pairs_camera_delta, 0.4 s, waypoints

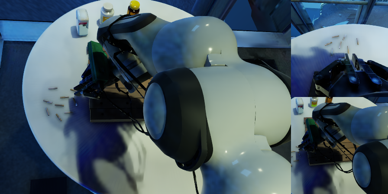R -224 -21 898, -81 40 43, -21 -87 44, 17. Camera 850, 21 -48 -85

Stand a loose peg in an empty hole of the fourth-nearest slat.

position x=-10 y=+4 z=+10 rotation rx=-0.7 ry=-1.1 rz=+1.2 grip=+1
